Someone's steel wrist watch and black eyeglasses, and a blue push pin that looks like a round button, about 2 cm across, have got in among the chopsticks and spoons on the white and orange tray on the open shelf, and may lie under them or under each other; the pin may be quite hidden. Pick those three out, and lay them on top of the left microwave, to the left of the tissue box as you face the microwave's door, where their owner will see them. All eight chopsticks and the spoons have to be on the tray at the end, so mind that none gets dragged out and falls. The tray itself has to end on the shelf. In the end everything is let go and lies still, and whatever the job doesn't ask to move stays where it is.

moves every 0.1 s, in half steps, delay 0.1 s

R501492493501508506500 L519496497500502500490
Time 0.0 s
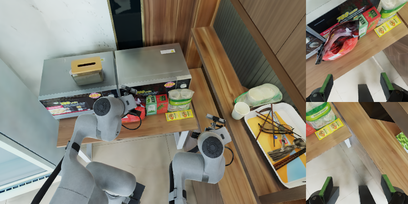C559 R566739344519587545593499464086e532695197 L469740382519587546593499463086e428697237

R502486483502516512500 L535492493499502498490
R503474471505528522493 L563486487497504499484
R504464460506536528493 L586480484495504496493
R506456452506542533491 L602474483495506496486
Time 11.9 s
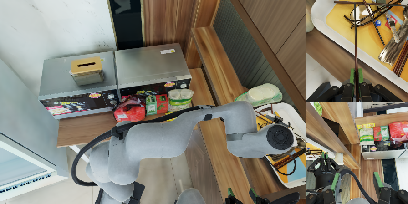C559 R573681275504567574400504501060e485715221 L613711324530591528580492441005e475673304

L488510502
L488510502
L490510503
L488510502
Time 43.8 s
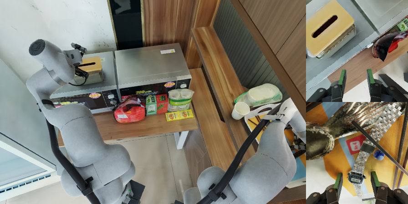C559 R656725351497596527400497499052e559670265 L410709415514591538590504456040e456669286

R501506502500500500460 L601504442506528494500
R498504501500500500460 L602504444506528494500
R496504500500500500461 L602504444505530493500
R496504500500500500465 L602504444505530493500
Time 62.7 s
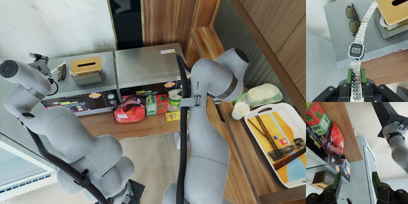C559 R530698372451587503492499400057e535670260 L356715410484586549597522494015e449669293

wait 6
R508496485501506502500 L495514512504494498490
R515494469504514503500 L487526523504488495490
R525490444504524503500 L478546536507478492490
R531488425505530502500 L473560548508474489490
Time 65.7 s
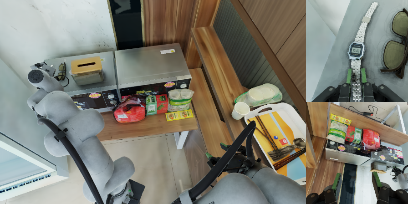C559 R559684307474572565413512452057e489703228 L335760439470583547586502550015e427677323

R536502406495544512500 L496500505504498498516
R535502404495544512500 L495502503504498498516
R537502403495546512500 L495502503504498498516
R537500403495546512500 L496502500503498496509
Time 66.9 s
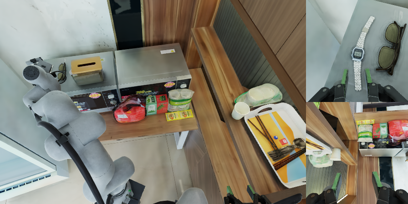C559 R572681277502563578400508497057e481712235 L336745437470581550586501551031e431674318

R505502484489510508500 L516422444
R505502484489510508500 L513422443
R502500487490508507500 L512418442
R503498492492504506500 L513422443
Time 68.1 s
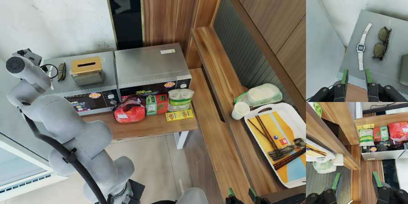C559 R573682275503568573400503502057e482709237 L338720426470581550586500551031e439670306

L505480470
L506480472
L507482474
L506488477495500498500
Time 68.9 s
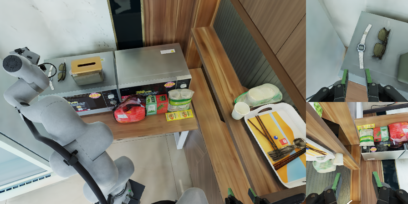C559 R573681275504568573400504501057e482710236 L339717424470581550586501551031e440670305

L504498482
L502496487
L503498494
hold
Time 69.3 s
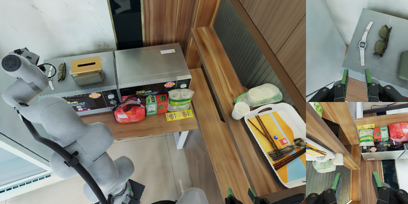C559 R573681275504568573400504501057e482710236 L339716421470582548586501552031e440669304

hold
L501504502
L501504502
L501504502
L501504502
L501504502
L501504502
hold
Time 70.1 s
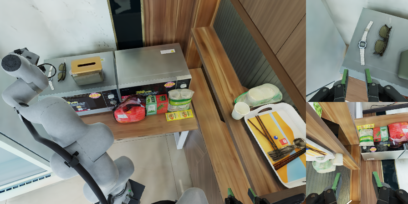C559 R573682275503568574400504501057e482710236 L339717421470582548586501552031e440669304

hold
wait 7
L511496512500504500500e499500503
L550486544502510499500e504500503
L613470590503522501500e510500506
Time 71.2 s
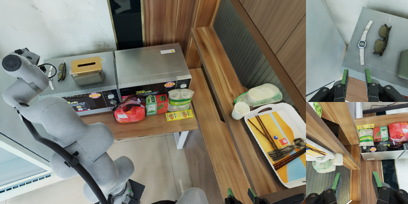C559 R572682275503568574400504501057e482710236 L340717422471582548586501551031e441669304

L691450634504534500500e519498506
L663452611504528500500e515500503
L715438620504534498500e521498500
L775428617502542499500e524498499
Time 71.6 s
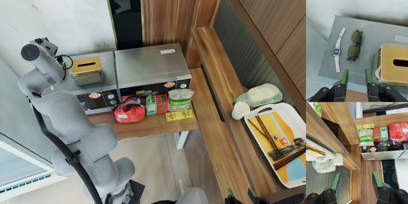C559 R573682275503568574400504501057e482710236 L371710444480581556594500534031e444669305

L720442587499534498500e518498500
L792428586501544497500e523498497
L694450547499530498500e514500497
L776434542499540498500e520498494
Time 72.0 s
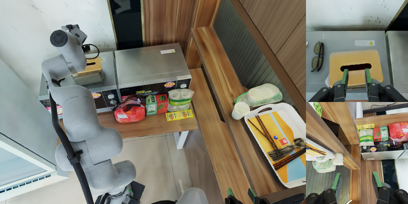C559 R573682275504568574400504501057e482710236 L408703456491579560599499517031e447669305

L696452521497528499500e513500495
L792434509499542498500e518500491
L709450498500530500500e512500493
L795432471502542499500e516500487
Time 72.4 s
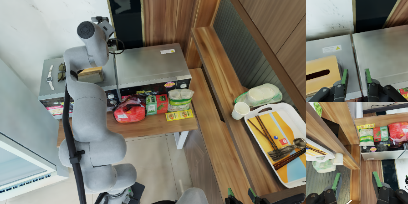C559 R573682275504568574400504501057e482710236 L446695460503579562600498498031e450669303

L706450470499530498500e511500490
L782434435499542498500e513500486
L695452445497530499500e509500491
L760438406500540500500e511500487
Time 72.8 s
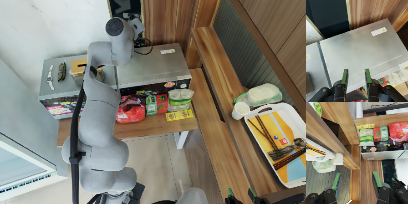C559 R573682275504568574400504501057e482710236 L486687454516577562598497479031e452669301

L796428362499546498500e511500483
L730442383499536498500e509500486
L735438353499538498500e507500483
L709440342500538500500e503500485
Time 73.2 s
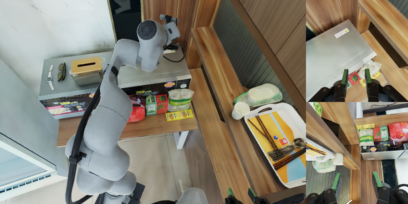C559 R573682275504568574400504501057e482710236 L526679436530576558591496459031e454669298

L700442331500538500500e501500486
L671450340500534500500e501500488
L611462385498524501500e501500493
L550478440498512501500e500500500
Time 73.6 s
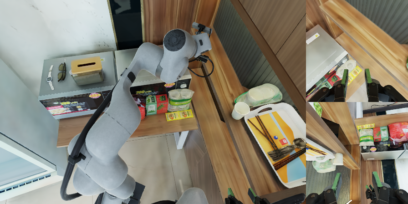C559 R573682275504568574400504501057e482710236 L555671411541575553582496442031e454669295

L510488481
L496496500
L494496501
L496496500
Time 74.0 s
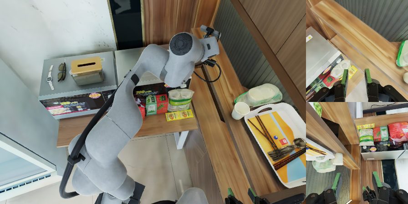C559 R573682275504567574400504501057e482710236 L557670409542575552581496441031e454669294

L497496499
L502496499
L503498501
L505500502
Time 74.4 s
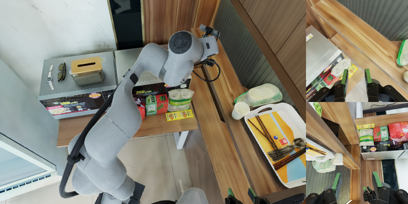C559 R573682275503567574400504501057e482710236 L556670408541575551581496441031e454669295

L504500503
L504500503
hold
hold
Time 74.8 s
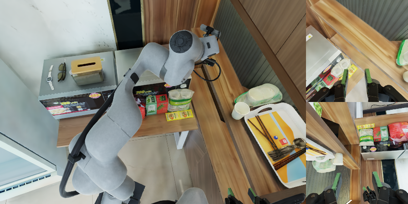C559 R573682275503567574400504501057e482710236 L557670409541575551581496441031e454669295

hold
L511504494500504500500e502500504
L545516483498512501500e507500514
L598534462498524501500e517502527
L656554436498540501500e534504543
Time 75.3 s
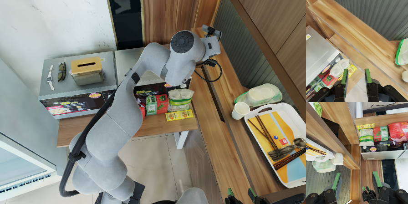C559 R573682275503567574400504501057e482710236 L561671406543576549579495438031e455669297

L705574405498552501500e551508554
L743590374500560500500e571514557
L683566406502544499500e556512543
L689572382502548499500e567516537
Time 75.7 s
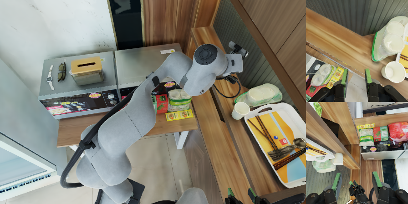C559 R573682275503567574400504501057e482710236 L592684388552578535560496420031e462670303

L694578353504552500500e578522527
L708592307504558500500e590526516
L658570349504544498500e570522508
L644572345504542500500e573524497
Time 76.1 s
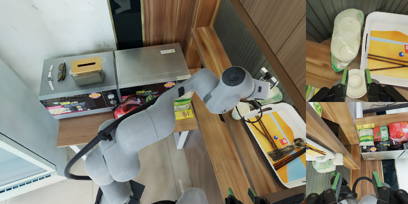C559 R573682275503567574400504501057e482710236 L619698362557579521538497408031e473673306

L621566357506540499500e568524491
L608558362506536499500e561524486
L583544388504528495500e546518489
L551520442502518495500e528512494
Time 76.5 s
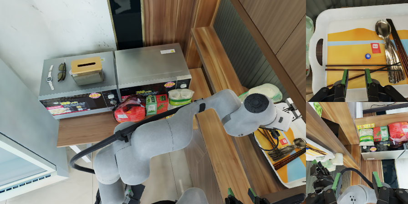C559 R573682275503567574400504501057e482710236 L635709338558580513521500402031e482676304

L524500490502508495500
L506488515502502495500
L500484518499502494500
L501488511499502494500
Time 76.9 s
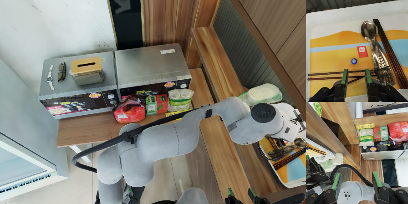C559 R573682275503567574400504501057e482710236 L638711336559580512518502402031e485677304

L501492506
L500494504
L499498503
hold
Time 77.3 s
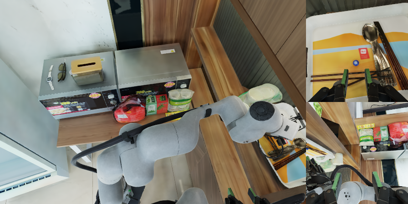C559 R573682275503567574400504501057e482710236 L639709337561579511517501401031e485677304

L496502500
L496504500
L494504501
L494504501
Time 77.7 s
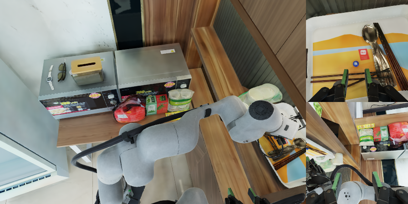C559 R573682275503567574400504501057e482710236 L639709337561578511517501401031e485677304

L494502501
L495500498
L495498498
L495496496
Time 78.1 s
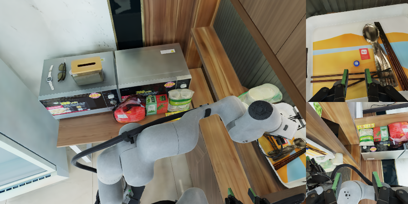C559 R573682275503567574400504501057e482710236 L638710337561579511517501401031e484677304

L496498497
hold
hold
hold
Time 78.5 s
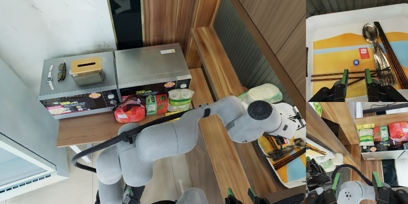C559 R573682275504567574400504501057e482710236 L638709337561579511517501401031e484677304

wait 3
L511512503499500503500
L518524504498500505500
L531542506498500510500
L541556510497500515500
L549558511498500517500
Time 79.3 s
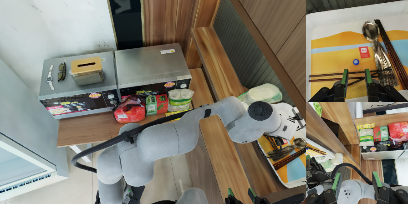C559 R573682275504567574400504501057e482710236 L639714337558580510517500401031e486678304

L554552512498500517500
L551544511499500514500
L544538511499500514500
L536530508499500512500
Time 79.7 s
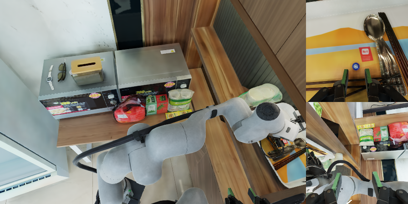C559 R573682275504567574400504501057e482710236 L643722338553585508517500401031e493682306

L531522508500498509500
L526512507501498506500
L519506506
L515502503
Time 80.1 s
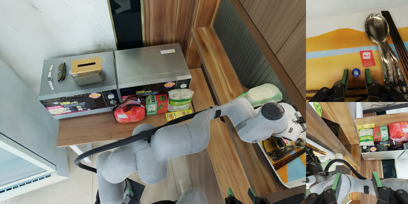C559 R573682275504567574400504501057e482710236 L645725339551586508517499401031e497685307

L513502502
L513502502
L513502502
L513504502
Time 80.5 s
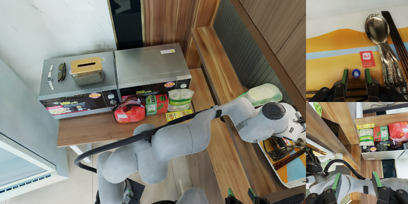C559 R573682275504567574400504501057e482710236 L645725339550586508516499401031e498686307

L511504503
L508506503503498501469
L504508503500498500469
L501508502500498500471
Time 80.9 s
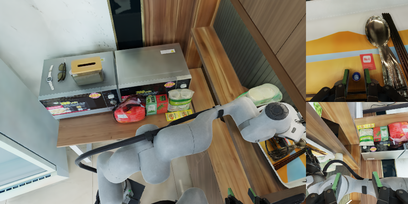C559 R573682275504567574400504501057e482710236 L647725339550586509517500401019e499687307

L496510502500498500481
L496510502501500502483
L496510502501500502483
L494500501500500500483
L491492500501500497490
L488472499501500493490
L484454499502500487490
L478430498503500480490
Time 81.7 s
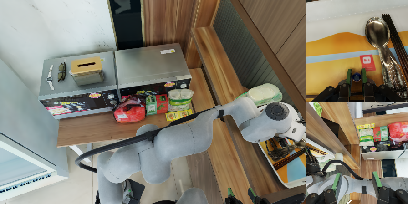C559 R573682275504567574400504501057e482710236 L648724339550586509517500401017e499687307

L469412496504500473490
L460414494504500473490
L455422492503500476490
L456448494501500484490
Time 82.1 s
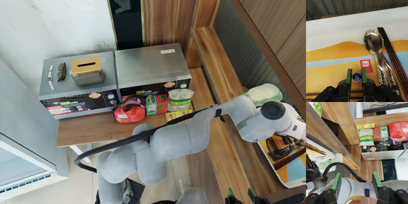C559 R573682275504567574400504501057e482710236 L648713339560579511517501401017e495684306

L463470495500500491490
L469484496499500494490
L476490497499500494490
L478490498499500494490
